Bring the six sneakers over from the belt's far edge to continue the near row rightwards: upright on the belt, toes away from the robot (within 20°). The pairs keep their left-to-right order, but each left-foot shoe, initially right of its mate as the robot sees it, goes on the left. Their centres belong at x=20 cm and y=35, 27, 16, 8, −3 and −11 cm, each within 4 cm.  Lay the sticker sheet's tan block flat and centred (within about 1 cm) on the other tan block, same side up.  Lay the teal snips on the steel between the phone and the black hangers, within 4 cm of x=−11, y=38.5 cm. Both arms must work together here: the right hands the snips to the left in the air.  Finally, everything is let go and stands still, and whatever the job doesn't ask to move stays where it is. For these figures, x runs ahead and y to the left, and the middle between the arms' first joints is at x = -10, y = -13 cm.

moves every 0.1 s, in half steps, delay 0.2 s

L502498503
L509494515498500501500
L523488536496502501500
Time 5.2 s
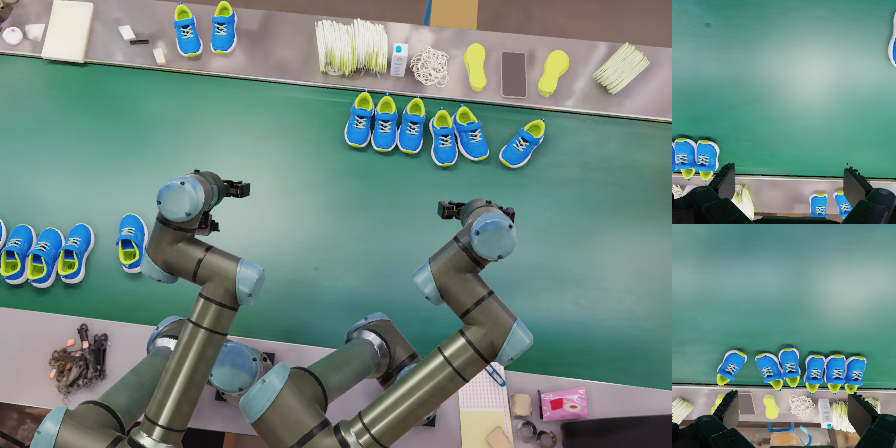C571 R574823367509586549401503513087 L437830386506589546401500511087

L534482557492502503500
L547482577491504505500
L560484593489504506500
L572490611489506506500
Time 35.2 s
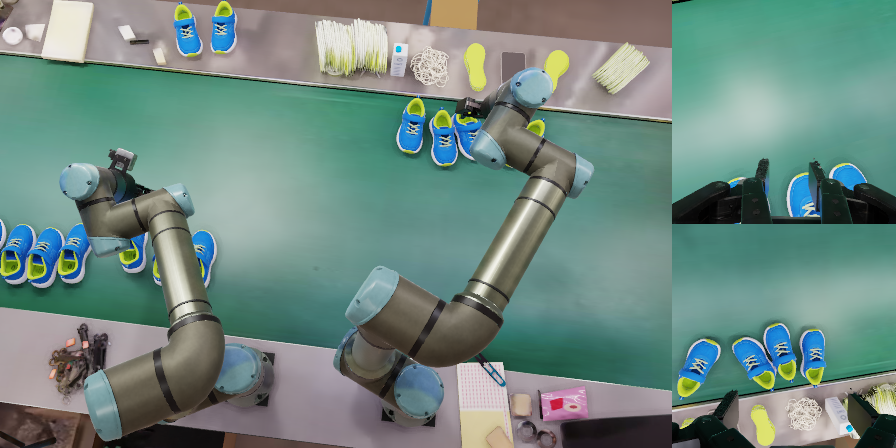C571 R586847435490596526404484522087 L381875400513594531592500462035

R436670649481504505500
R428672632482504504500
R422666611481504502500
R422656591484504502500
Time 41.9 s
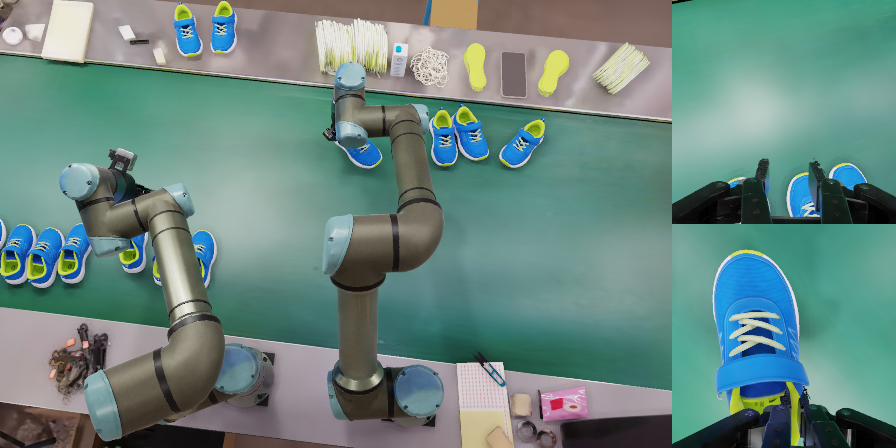C571 R504916452494600497426493434007 L381875400513594531592500462035

R394500380500416497493
R402500374500416497493
R409502370499416498493
R418502371498416497493
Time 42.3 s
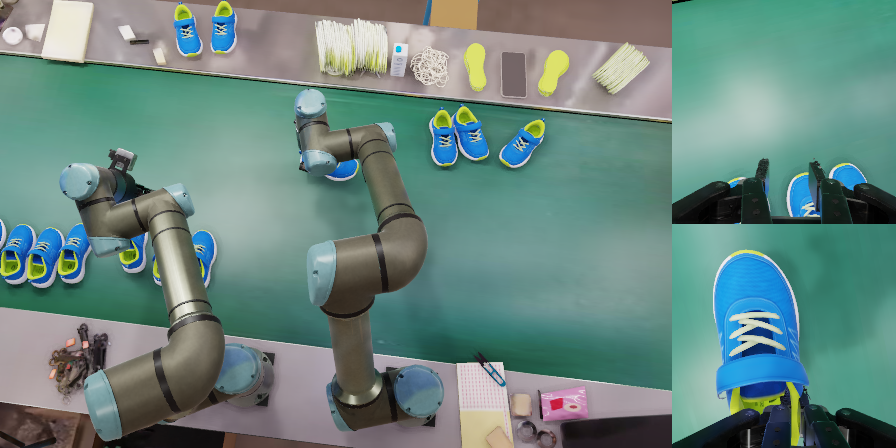C571 R482916428499600495476495403007 L381875400513594531592500462035

R425504368498418497493
R435504368498420497493
R444506369498422497493
R453506374498424497493
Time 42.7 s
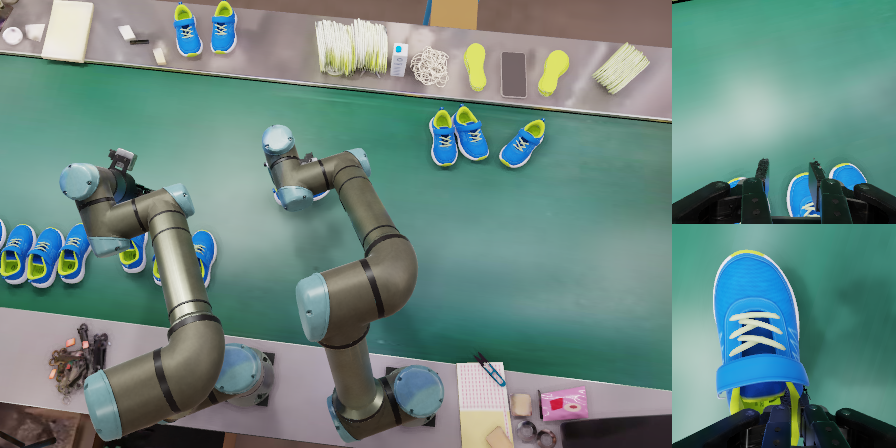C571 R469916407503600494521493403007 L381875400513594531592500462035

R461506375496426498493
R469506382496430498493
R475508390496434498493
R481508398498440497493
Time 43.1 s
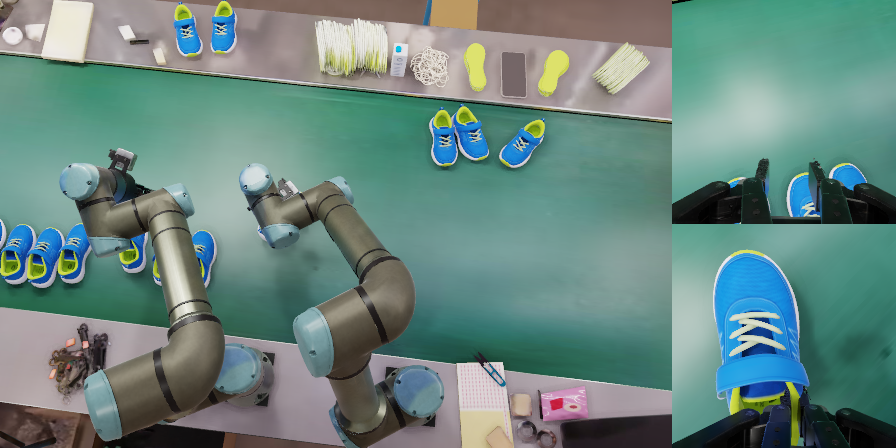C571 R460918382508600494568490427007 L381875400513594531592500462035

R487508406496446498493
R492506415496452498493
R495506428496456498493
R496506440498462497493
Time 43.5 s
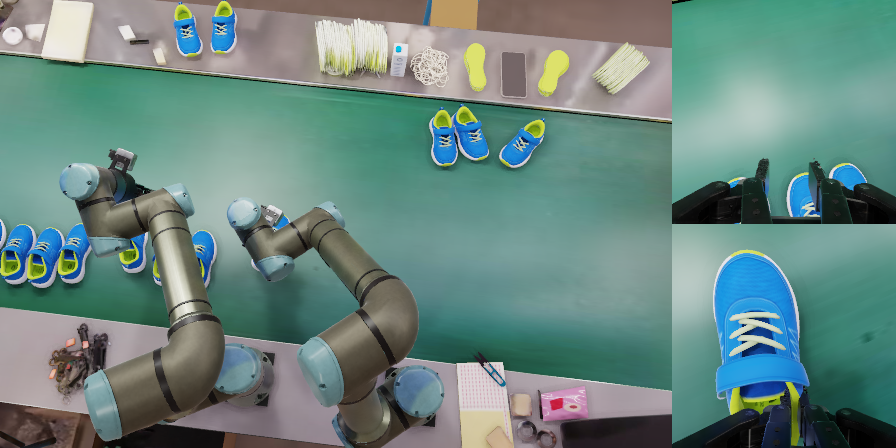C571 R457919366511599495587488452007 L381875400513594531592500462035

R499506453499470498493
R500504464499480498493
R501502479500488500493
R500502490
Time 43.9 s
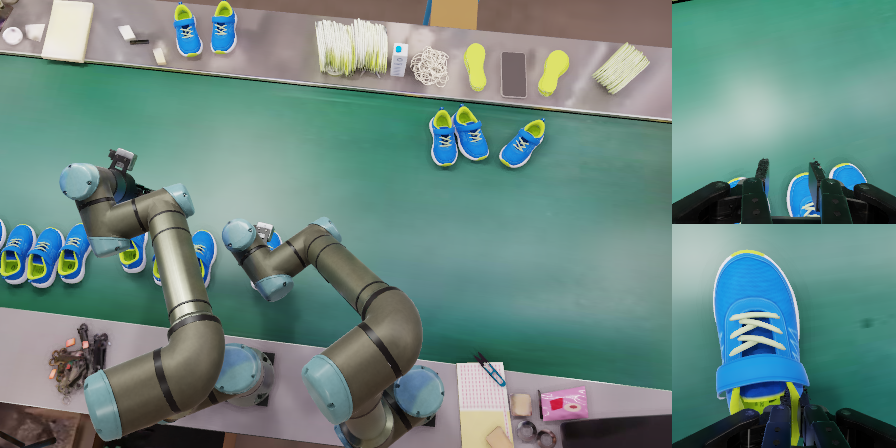C571 R457920355513599497596487475007 L381875400513594531592500462035

hold
hold
hold
hold
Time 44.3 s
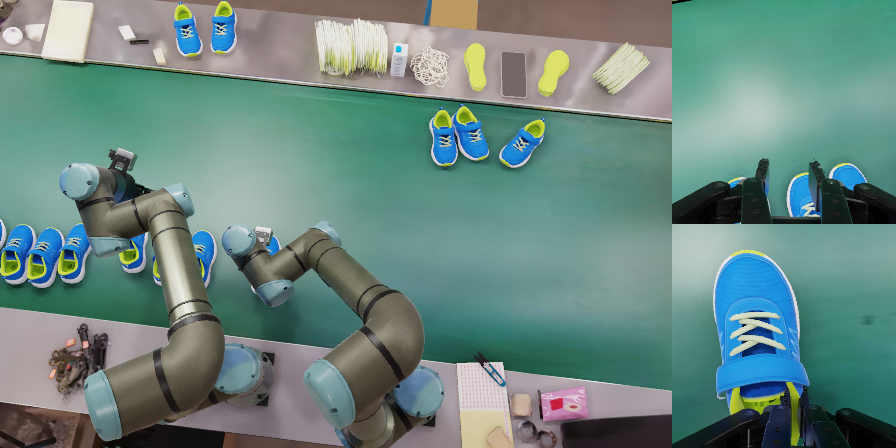C571 R457920354513599497596487477007 L381875400513594531592500462035

R502512499
R502524499
R502528499
R502522499
R500516500
R500514500
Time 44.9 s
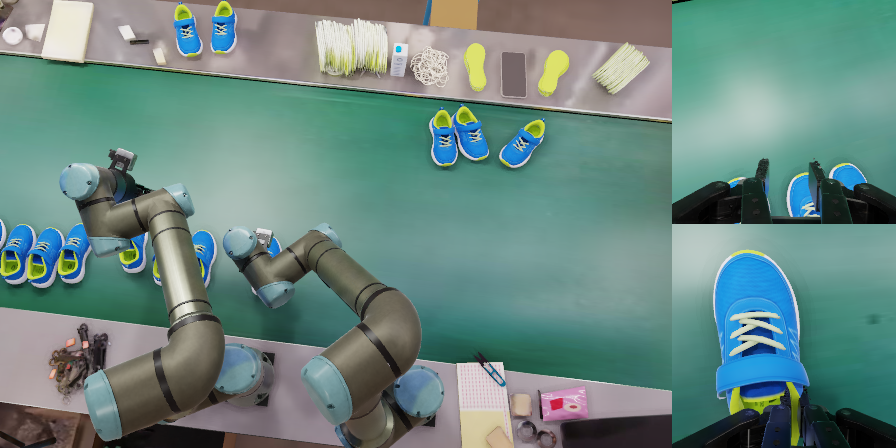C571 R457923354513599497596487477007 L381875400513594531592500462035

R500512500
R502506499499500498517
R500504500499500498517
R500500500499500498517
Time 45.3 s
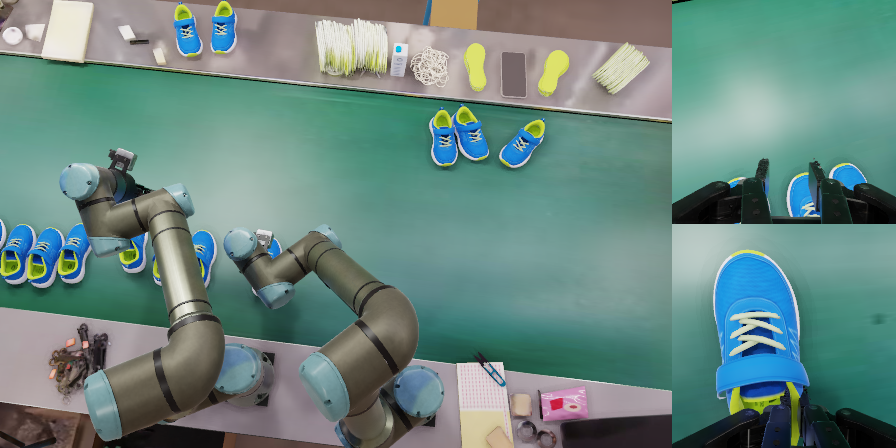C571 R457925353513599497596487477007 L381875400513594531592500462035

R498500501500500500506
R498488501
R496476501
R494466502
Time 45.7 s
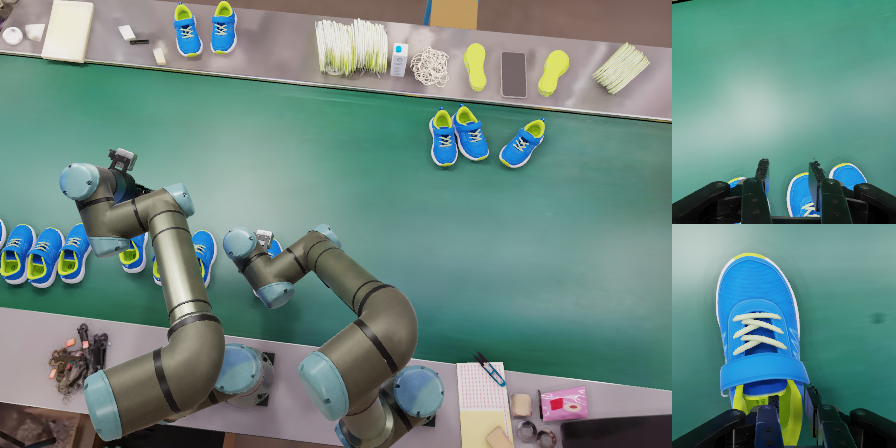C571 R457925353514599497596486477024 L381875400513594531592500462035

R494464502
R496470501
R496470501
R494468502
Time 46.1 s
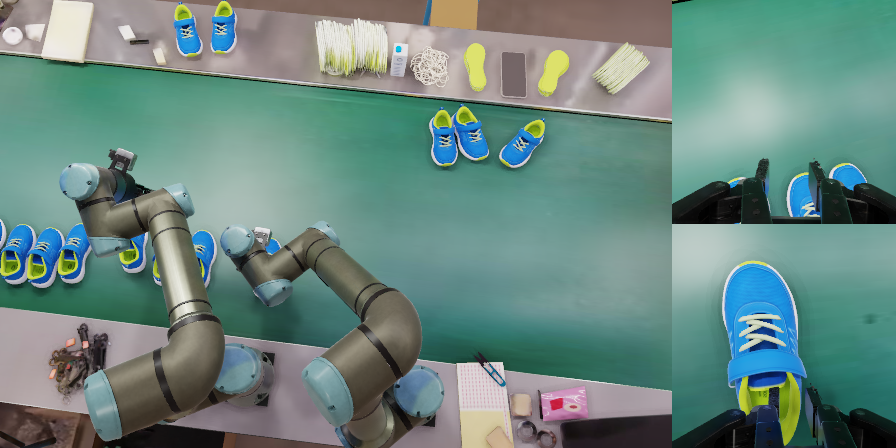C571 R456919354514599497596486477024 L381875400513594531592500462035

R494464502
R494464502
R496472501
R496482501
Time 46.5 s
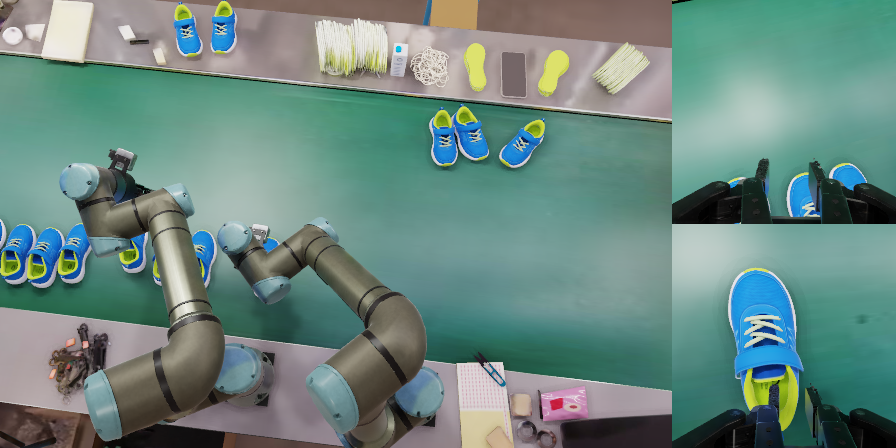C571 R456915354514599497596486477024 L381875400513594531592500462035

R497494500
hold
hold
hold
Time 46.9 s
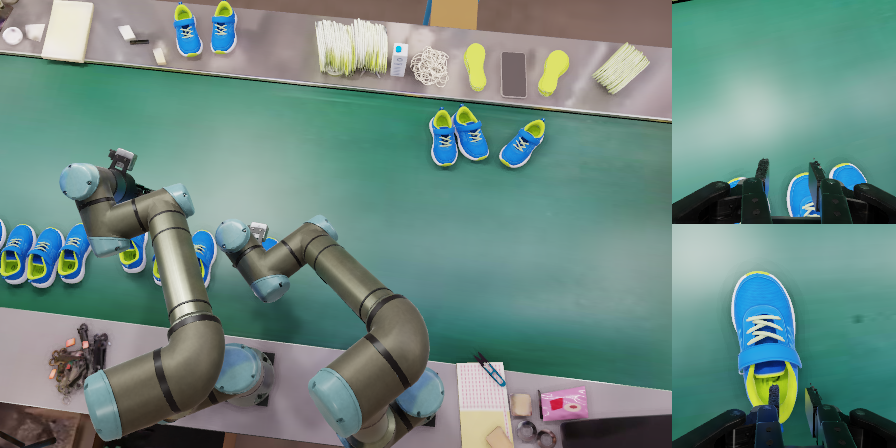C571 R455912354514599497596486477024 L381875400513594531592500462035

R499498506500502500500
R502496519500510500500
R507496538501520502500
R511496560501532502500
R517496580503542500500
R522496600503554500500
R533496614504562502500
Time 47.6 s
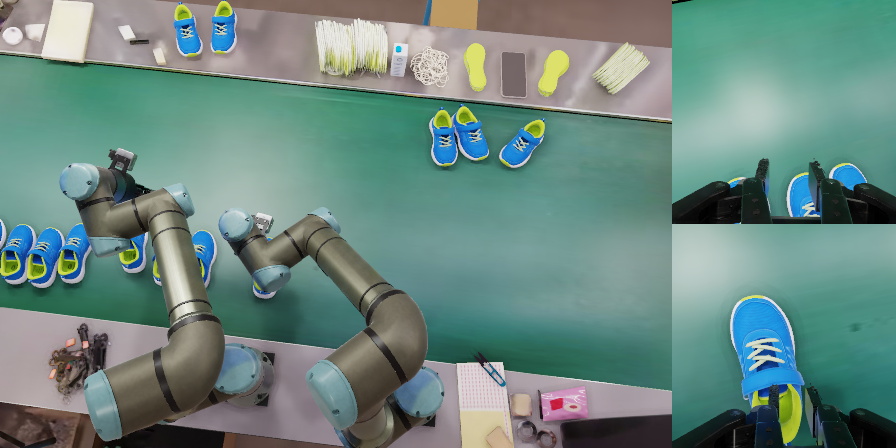C571 R457911363512599496591487460024 L381875400513594531592500462035

R544496628504570502500
R557494641504574502500
R571496650506580501500
R586498656506586501500
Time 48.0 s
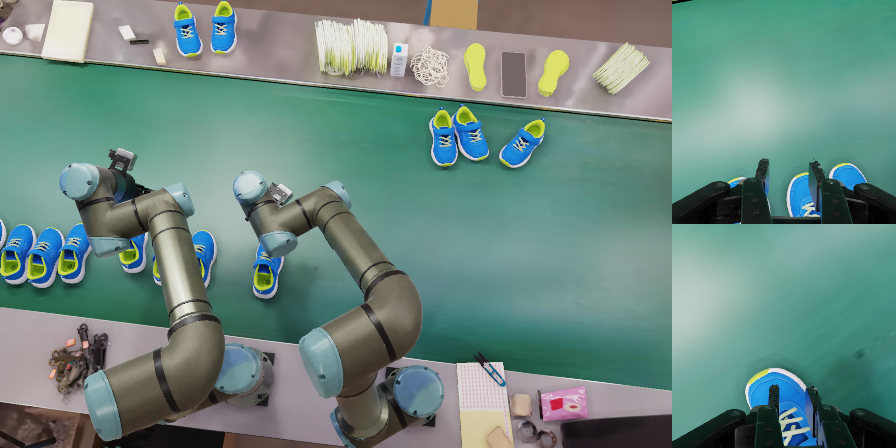C571 R462910383509599494571489430024 L381875400513594531592500462035

R601500659504590502500
R616502658504592502500
R630502654503594500500
R646504648503596500500
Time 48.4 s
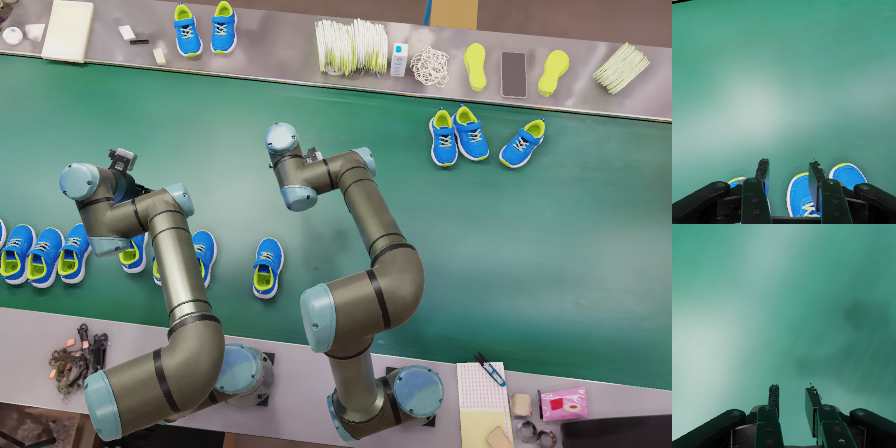C571 R478909411505600494524493403024 L381875400513594531592500462035

R658506641503596500500
R668510631504594502500
R673510618501592502500
R678510605501588502500
